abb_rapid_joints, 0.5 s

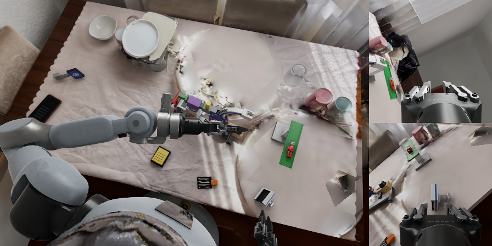R joints -146 26 27 130 73 33 16, 222 -279 86, 81 12 -57, -23 -83 -50, 36. L joints 60 -34 5 -130 -116 14 -4, 375 -58 357, 43 -90 -6, -33 -22 92, 28. Camera 100 -12 1011, 31 16 -94, 46 -89 0
T_ROB_R: MoveAbsJ [-146.0,26.4,27.4,129.8,73.0,32.9,15.6], vmax, fine, tool0;
T_ROB_R: g_MoveTo 35.7;
T_ROB_L: MoveAbsJ [60.0,-34.4,4.8,-130.0,-116.0,13.8,-4.0], vmax, fine, tool0;
T_ROB_L: g_MoveTo 27.6;

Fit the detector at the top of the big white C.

T_ROB_R: MoveAbsJ [-146.7,26.8,33.2,131.4,75.9,24.7,16.7], vmax, fine, tool0;
T_ROB_R: g_MoveTo 34.8;
T_ROB_L: g_MoveTo 28.9;
